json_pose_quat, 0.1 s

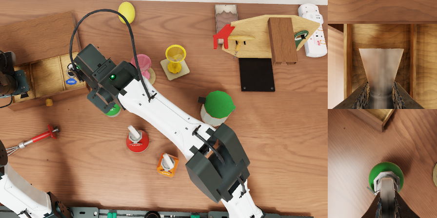R 336 144 137, 24 33 -91, 81 -59 0, 11. L 401 444 33, 40 12 -91, 30 -95 0, 27. Camera 47 -26 869, 32 1 -95, 3 -100 0
{"right": {"position": [0.336, 0.144, 0.137], "rotation": [0.097, -0.871, -0.444, -0.184], "gripper": 0.011}, "left": {"position": [0.401, 0.444, 0.033], "rotation": [0.032, -0.965, -0.149, -0.211], "gripper": 0.027}}

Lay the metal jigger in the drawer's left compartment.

{"right": {"rotation": [0.097, -0.871, -0.445, -0.185], "gripper": 0.000}, "left": {"position": [0.402, 0.444, 0.033], "rotation": [0.032, -0.966, -0.148, -0.211], "gripper": 0.000}}
